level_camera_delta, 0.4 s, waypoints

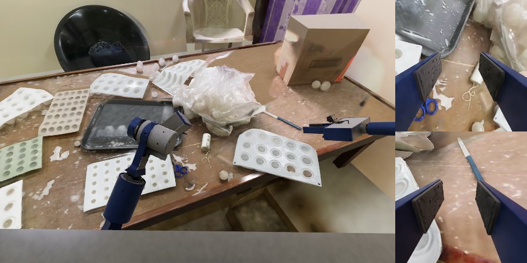R 464 584 516, -51 65 57, 83 19 52, 39. L -73 552 450, 20 79 58, 79 -48 38, 49. Base. Camera 657, 0 76 65, 100 0 0

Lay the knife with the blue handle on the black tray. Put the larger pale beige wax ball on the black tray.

R502504541506475483498 L416499509486477501496 B500500502
